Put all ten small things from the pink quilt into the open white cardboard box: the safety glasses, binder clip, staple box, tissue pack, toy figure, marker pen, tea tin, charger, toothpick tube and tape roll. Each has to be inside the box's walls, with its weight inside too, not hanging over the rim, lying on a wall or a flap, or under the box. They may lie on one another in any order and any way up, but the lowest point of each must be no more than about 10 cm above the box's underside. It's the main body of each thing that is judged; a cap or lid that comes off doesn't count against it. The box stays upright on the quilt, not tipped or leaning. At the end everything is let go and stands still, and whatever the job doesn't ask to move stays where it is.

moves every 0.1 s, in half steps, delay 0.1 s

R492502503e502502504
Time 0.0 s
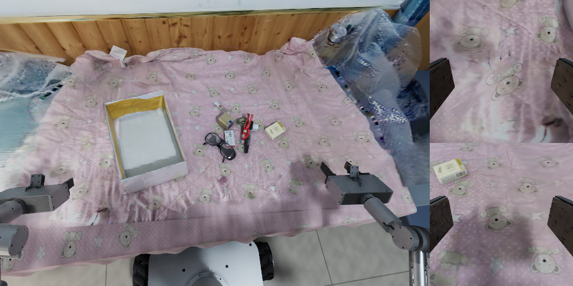C565 R613685315497562578600500504078e618660168 L387686297494584554599501510078e392676184

R471508512500494504500e507510514
R442514522499488510500e512522531
R414520532497484516500e517532547
R387522539497480520500e522540566
R365522541495474520500e523544580
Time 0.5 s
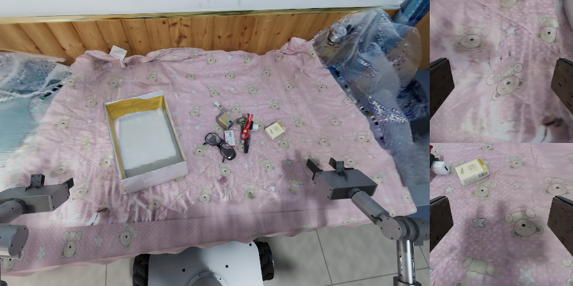C565 R599688320484562577599510512078e620665176 L387686297494584554599501510078e392676184

R345522538493470518500e522548598
R329518535493466516500e521546612
R324516529491462513500e518542625
R326514519489462509500e515534637
R333514511490462501500e510524647
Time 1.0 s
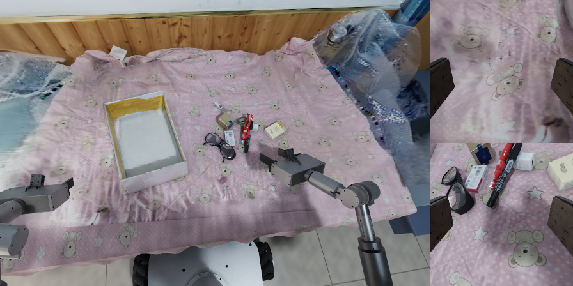C565 R556694328453564561588528538078e624676203 L387686297494584554599501510078e392676184

R345516508490462495500e504514655
R365516507493464489500e498500656
R387518509495468484500e494488654
R411518516495472480500e488476652
R432516526498476476500e484464645
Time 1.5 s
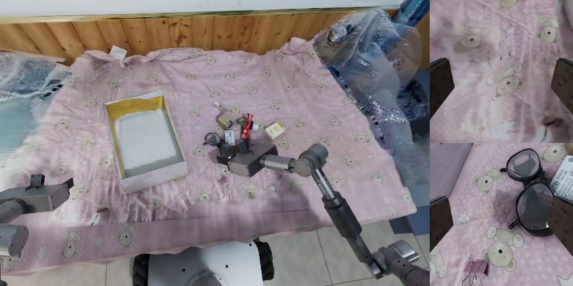C565 R519699329442573537574528561078e624677242 L387686297494584554599501510078e392676184

R454510535502482474500e481454637
R471506544504488472500e482448623
R487502551504492472500e479444609
R496494556506496476500e480444593
R504490554507498480500e485448575
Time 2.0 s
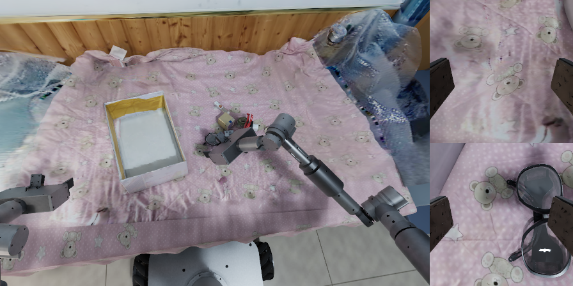C565 R509702338457585530571511570078e619666273 L387686297494584554599501510078e392676184

R507488549507500482500e488456559
R507490541505502486500e489466543
R506494524505500492500e494480524
R505498512e501492508
R504500506
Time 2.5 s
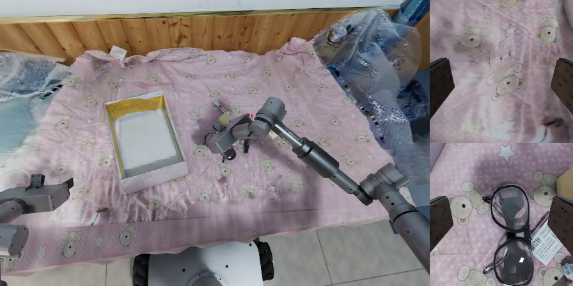C565 R510699346466588533571501570078e616657286 L387686297494584554599501510078e392676184

R504502504
R504502504
R504502504
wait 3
R503506508500496500495
R505512516500494500495
R505520512498494500495
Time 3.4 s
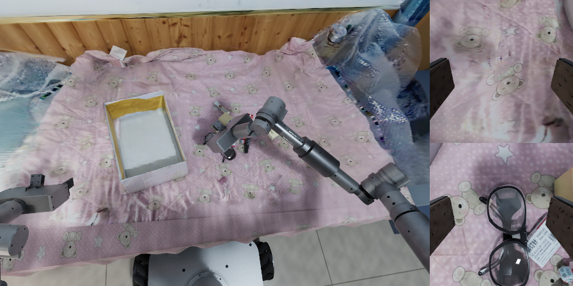C565 R511700348466588533570500572074e616657286 L387686297494584554599501510078e392676184

R502524506
R502526502500496500500
R500526500
R500526500
R500526500
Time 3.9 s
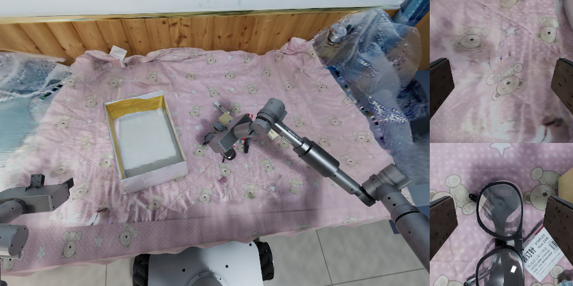C565 R512706350465588532567500574070e617658285 L387686297494584554599501510078e392676184

R500528500e497514484
R500528500e495514484
R500520498
R500512500
R500510500500500500495
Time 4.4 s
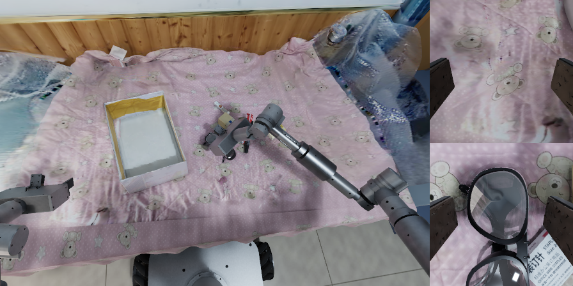C565 R512713350465588531567500574070e617660282 L387686297494584554599501510078e392676184

R500510498500500500495
R500510500500500500495
R500510500
R500506500500500500492
R500502500500500500492
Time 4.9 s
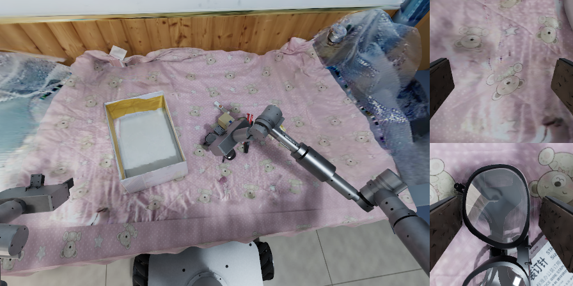C565 R512715350465588532568500574060e617660282 L387686297494584554599501510078e392676184

R500500500500500500492
R500500500500500500492
R500500500500500500492
R500500500500500500492
R500500500500500500495
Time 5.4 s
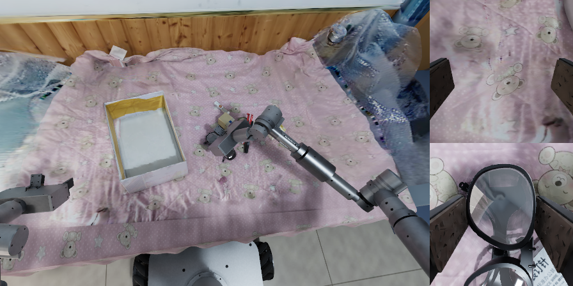C565 R512715350465588532568500574052e617660282 L387686297494584554599501510078e392676184

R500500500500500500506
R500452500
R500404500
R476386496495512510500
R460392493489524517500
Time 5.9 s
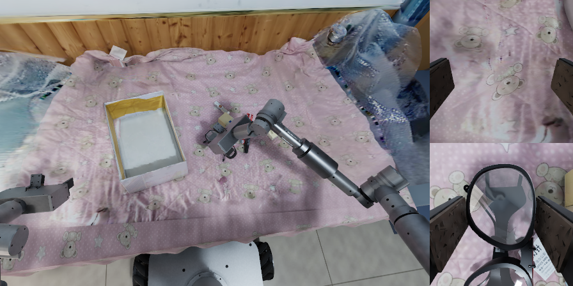C565 R511704349465588531569502573052e615658284 L387686297494584554599501510078e392676184

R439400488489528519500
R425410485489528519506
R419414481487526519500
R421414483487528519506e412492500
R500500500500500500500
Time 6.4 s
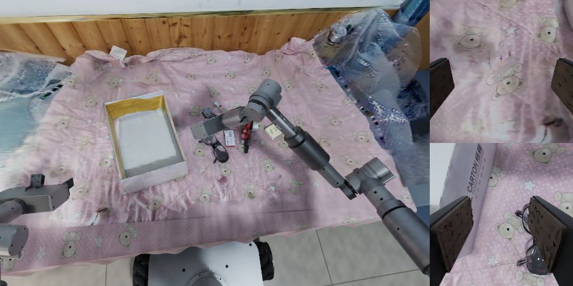C565 R495678346458585531583522551043e603654289 L387686297494584554599501510078e392676184

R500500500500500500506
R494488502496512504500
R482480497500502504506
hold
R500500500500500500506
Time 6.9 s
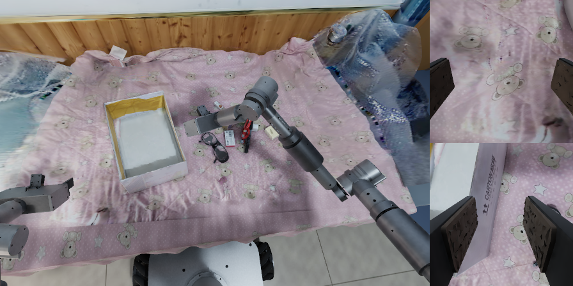C565 R492676345457585531584525548036e597655288 L387686297494584554599501510078e392676184

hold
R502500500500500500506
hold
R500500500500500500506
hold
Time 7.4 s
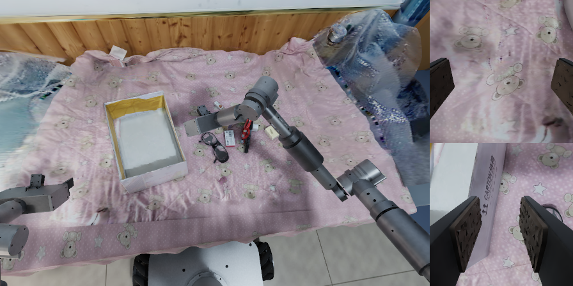C565 R492676345457585531584525548029e597655288 L387686297494584554599501510078e392676184

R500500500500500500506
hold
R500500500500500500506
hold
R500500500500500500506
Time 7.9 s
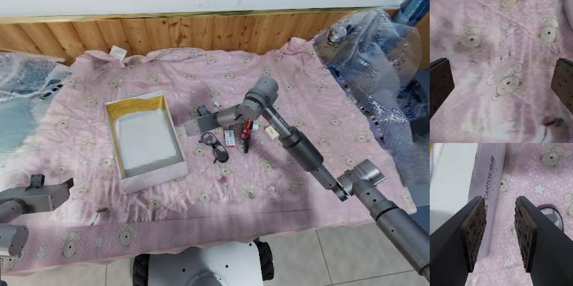C565 R492676345457585531584525548022e597655288 L387686297494584554599501510078e392676184

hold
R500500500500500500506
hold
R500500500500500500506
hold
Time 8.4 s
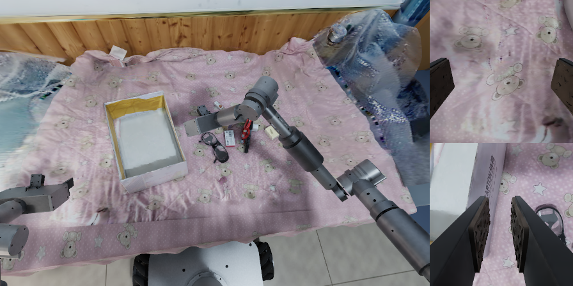C565 R492676345457585531584525548015e597655288 L387686297494584554599501510078e392676184

R500500500500500500506
hold
R500500500500500500506
hold
R500500500500500500506
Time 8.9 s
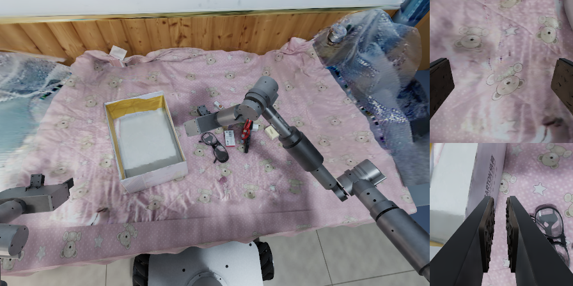C565 R492676345457585531584525548008e597655288 L387686297494584554599501510078e392676184

hold
R500500500500500500506
hold
R500500500500500500506
hold
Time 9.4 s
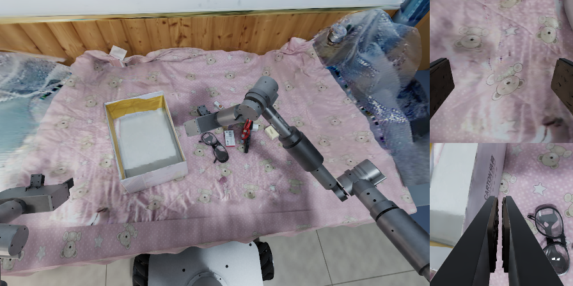C565 R492676345457585531584525548001e597655288 L387686297494584554599501510078e392676184

R500500500500500500506
hold
R500500500500500500540
R500500500500500500540
R500500500500500500540
R500500500500500500531
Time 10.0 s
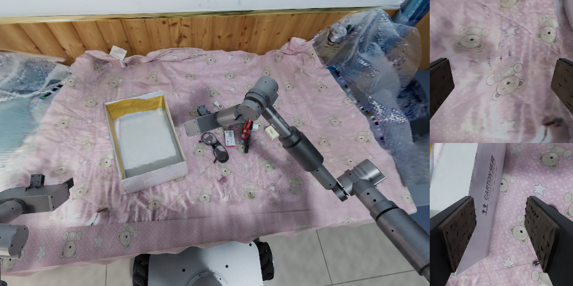C565 R492676345457585531584525548045e597655288 L387686297494584554599501510078e392676184

R500500500500500500518
hold
hold
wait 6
R506508500502498496500e512498505
R526532496511496491500e543494511
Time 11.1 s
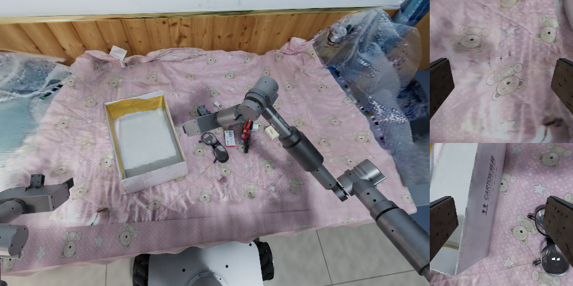C565 R492676345457585531584525548069e599654288 L387686297494584554599501510078e392676184

R553564485517492483500e583488517
R578596473516488477500e607480519
R595612462512486475500e611474513
R597606458505488478500e598474506
R570574469501494484500e564480502
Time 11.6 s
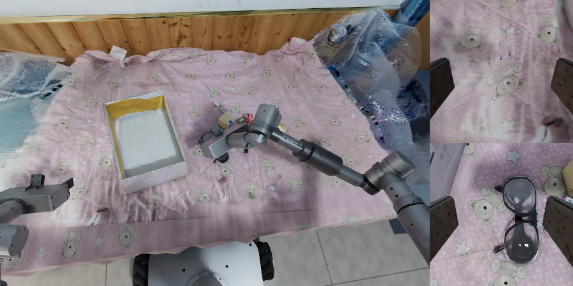C565 R509697339469587538581504558069e618650292 L387686297494584554599501510078e392676184

R531530488500498494500e524492502
R506504498
hold
hold
hold
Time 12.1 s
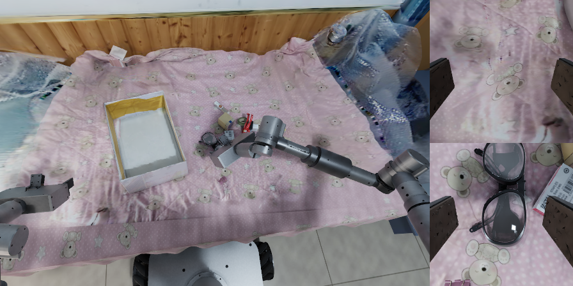C565 R516704336472588538580500559069e626649292 L387686297494584554599501510078e392676184

R498512502
R498522504
R500526502
R500528502e491526477
R500528500e492530475
R498530496
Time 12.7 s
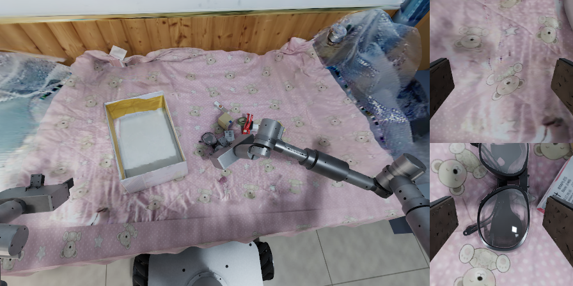C565 R516709336472588538580500560069e626651289 L387686297494584554599501510078e392676184

R498520500
R500512500
R500510500500502500495
R500510500500502500495e495514488
R500510498500500500495e495514488
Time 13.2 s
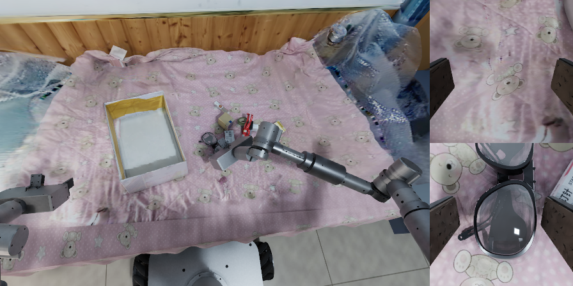C565 R516713337472588538581500559066e625654287 L387686297494584554599501510078e392676184

R500512498
R500506500500500500490
R500502500500500500490
R500500500500500500490
R500500500500500500490
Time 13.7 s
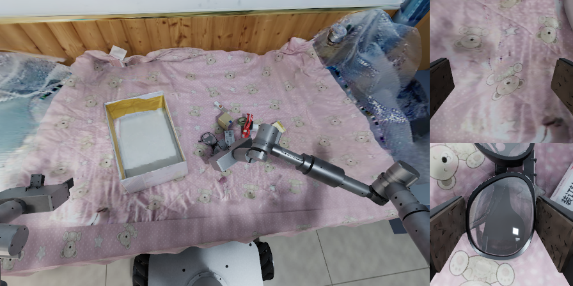C565 R516715336472588538581500559053e625656285 L387686297494584554599501510078e392676184

R500500500500500500490
R500500500500500500495
R500500500500500500495
R500452500500500500495
R500404500500500500505
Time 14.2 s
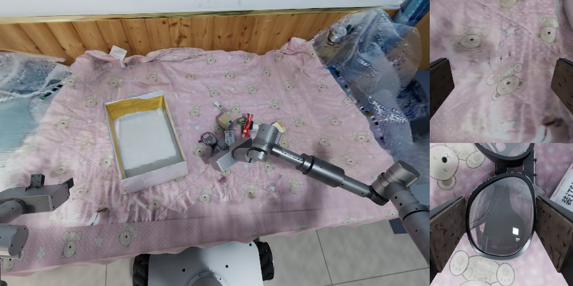C565 R516714336473588538581500559052e624655286 L387686297494584554599501510078e392676184

R476386500495510512500
R458392501489520521500
R436402500486522525500e442508502
R422410495486522525500e424514497
R418416493486522525500
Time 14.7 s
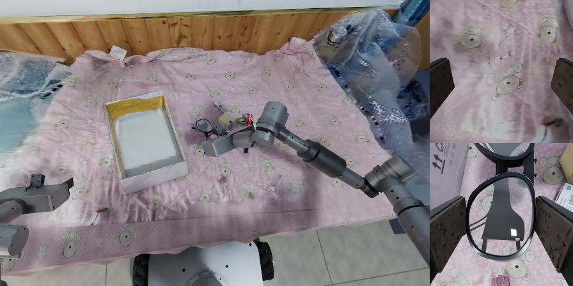C565 R506687336465587535587517546052e616652290 L387686297494584554599501510078e392676184

R420414497486522525500
R452450497493512516500
R486486497e482506493
Re492508493
hold
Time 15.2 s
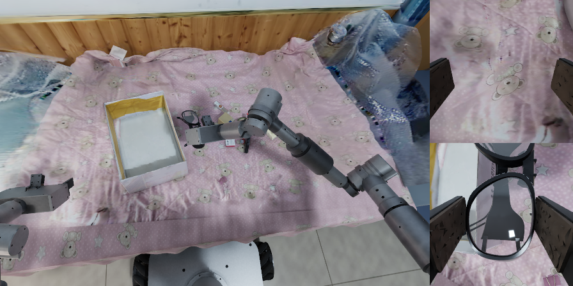C565 R494674335457584534589532534052e604653290 L387686297494584554599501510078e392676184

hold
hold
R485494509500502502500e484500499
R450482527499506508500e450500495
R409472544501510514500e411502486
R377474546501512516500e378500472
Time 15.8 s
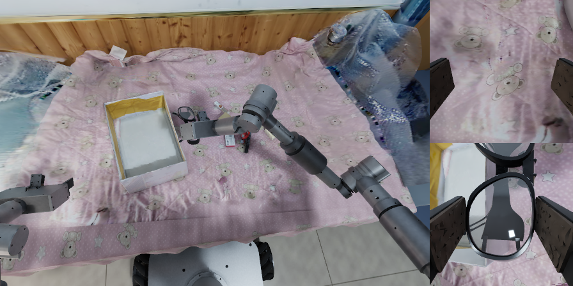C565 R487672340455582535588535531052e596653288 L387686297494584554599501510078e392676184

R358490529497510514500e358494459
R352514498493506510500e355488444
R358536467494502504500e366484433
R374550442494498498500e386482432
R402550435494496494500e414482442
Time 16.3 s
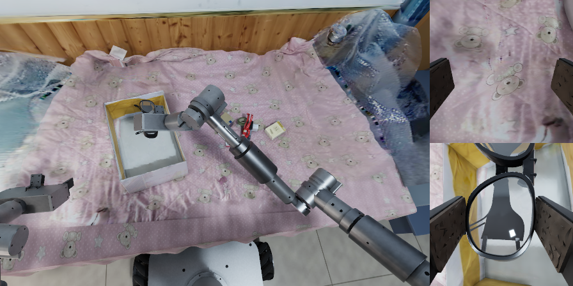C565 R452675342451579536587543523052e564651277 L387686297494584554599501510078e392676184

R441534450496496496500e448488463
R475512478e481496485
R494502494
hold
hold
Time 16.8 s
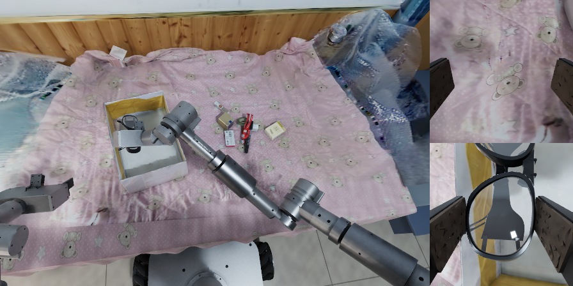C565 R441680333452581533587542525052e554649269 L387686297494584554599501510078e392676184

hold
R496512500e504500506
R490542495500498500500e515502515
R490576495e528506524
R500598502e536508530
R512598507e536508528
R515568509e525506520
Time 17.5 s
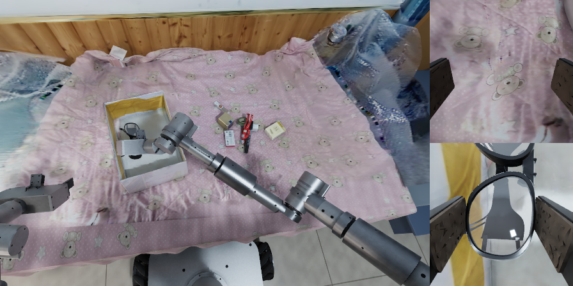C565 R439696332451581533587542526052e559650273 L387686297494584554599501510078e392676184

R510528507e510502507
R504506502
hold
hold
hold
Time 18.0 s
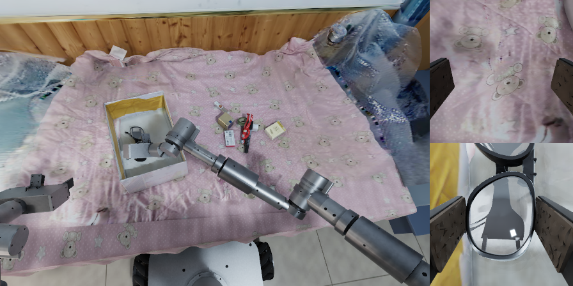C565 R441703333452581533587541525052e562651275 L387686297494584554599501510078e392676184

hold
R500512500
R500522500
R500526500
R500526500e489510477
R500520500e487510477
R498512498
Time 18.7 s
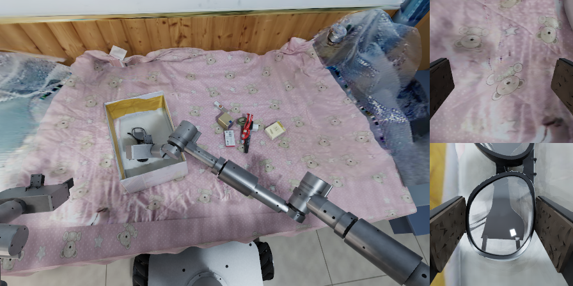C565 R442708334452581533587541525052e562653273 L387686297494584554599501510078e392676184

R498504500500502500515
R500502500500502500515
R500500500500500500505
hold
hold
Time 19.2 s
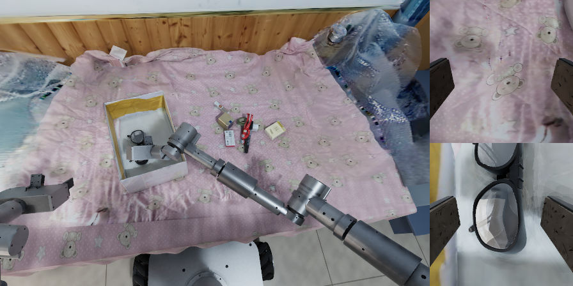C565 R441709334452581533588541524066e561653272 L387686297494584554599501510078e392676184

hold
R500452500
R500402500
R518386505502484496512
R539396511505470492512e516488525
R561406518507468492500e527496522
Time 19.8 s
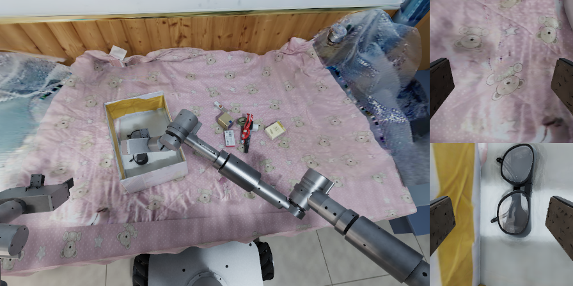C565 R444691333452582530586539533076e562650277 L387686297494584554599501510078e392676184

R571416517507466492500
R579420521507466490500
R577418521505468490500
R543450513502482496500e511490515
R512484505e496502494
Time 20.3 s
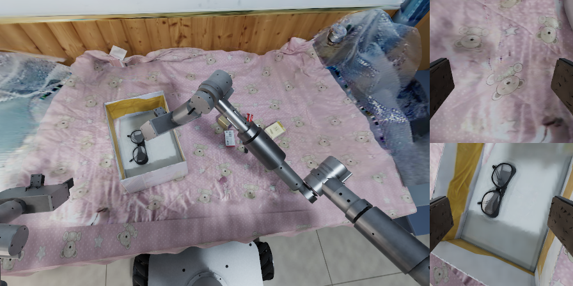C565 R462670339451585520575530559078e570647285 L387686297494584554599501510078e392676184

hold
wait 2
R502502502e500500500
R508504505502496498500e504500502
R517508511504492494500e508500505
R527512516505490492500e510500505
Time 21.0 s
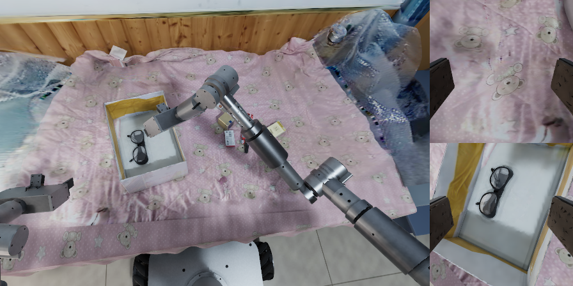C565 R463669339451585519573529562078e571647285 L387686297494584554599501510078e392676184

R537516520505488490500e516502505
R547518523507484490500e520504507
R554520528507480488500e526504508
R560524530507478486500e527502510
R566524532509476487500e529504510
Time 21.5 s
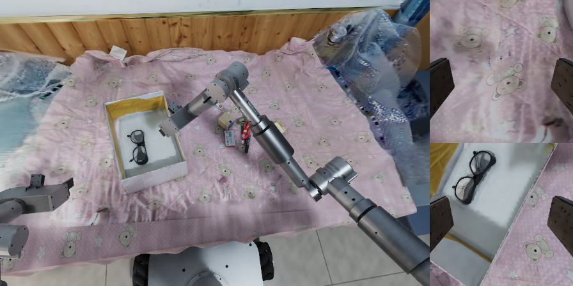C565 R474674344457588517564517575078e575648287 L387686297494584554599501510078e392676184

R572526531507474486500e533506510
R578528531507472484500e533504510
R582526531507470484500e535504510
R586526530505468484500e539504511
R590526526505468486500e542504509
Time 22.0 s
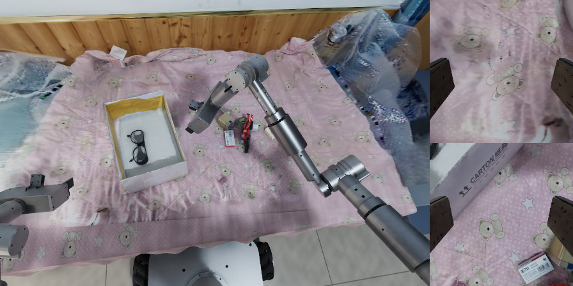C565 R494681352465593513542503591078e583649289 L387686297494584554599501510078e392676184

R593526524505466486500e542506507
R593526522503464486500e542504507
R593522518503464488500e542502507
R593522516503466488500e544502505
R593520512501466488500e542502505
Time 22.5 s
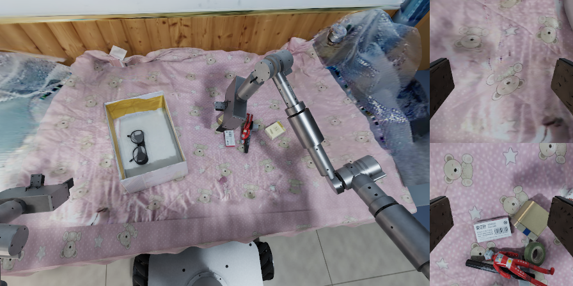C565 R518687358474596506509496600078e594649291 L387686297494584554599501510078e392676184

R590516510501466490500e540500505
R586516508499466492500e538500502
R582514505498468494500e536500502
R578512503498470496500e536500500
R574510501498470496500e534498500
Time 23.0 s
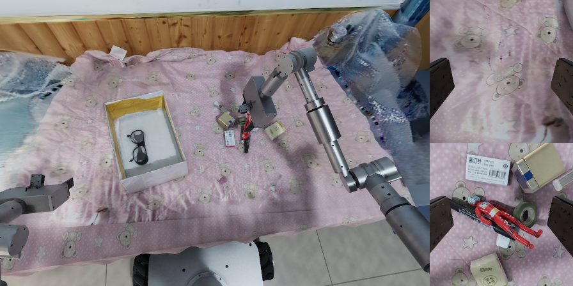C565 R540691360480598499476496597078e604650292 L387686297494584554599501510078e392676184

R566508500498474496500e530498502
R558506500498478496500e526498502
R552506499498480498500e524498500
R544504499498482498500e520498499
R534504498498486498500e516498501
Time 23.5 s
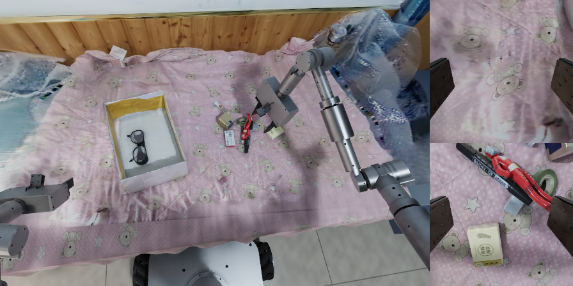C565 R556693360484599493454499589078e611649292 L387686297494584554599501510078e392676184

R524502498498490500500e510498501
R514500499e506500498
R506500500e502500500
hold
hold
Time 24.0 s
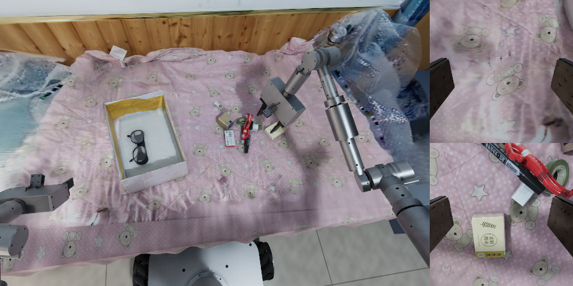C565 R560693360485598491448500586078e614649292 L387686297494584554599501510078e392676184

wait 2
R528524508e522502495
R585568520e563504488
R603576521e573502485
R560540508e539500491
R512508501
hold
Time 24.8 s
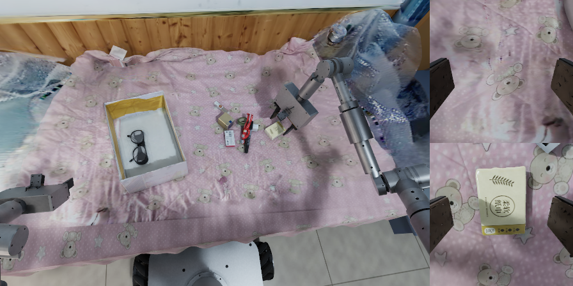C565 R577705363485598491450500586078e625649290 L387686297494584554599501510078e392676184

hold
hold
R492504495498498504500
R485510491495496508500
R487516491493496510500
R490520493495496508500
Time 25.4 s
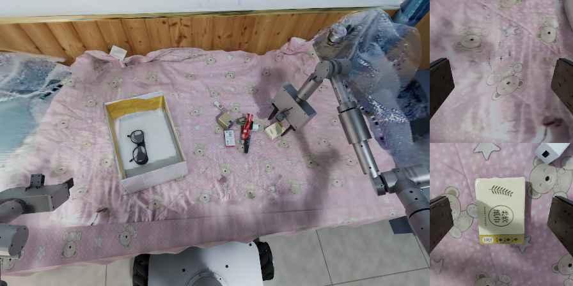C565 R574706362482598489447500585078e624650290 L387686297494584554599501510078e392676184

R496522498496498506500
R498524498496498506500
R498524500
R498524500
R500518498
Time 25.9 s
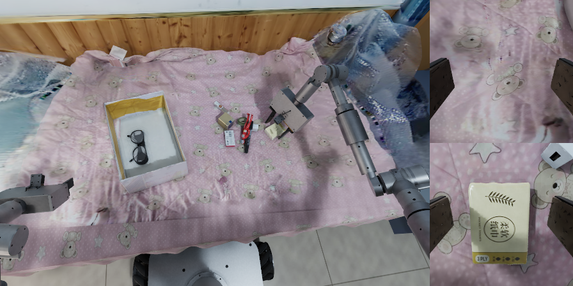C565 R573712362478596485446500584078e623651289 L387686297494584554599501510078e392676184

R500512498
R500510500500500500495
R500510500500500500495
R500510500500500500492
R500510500500500500492
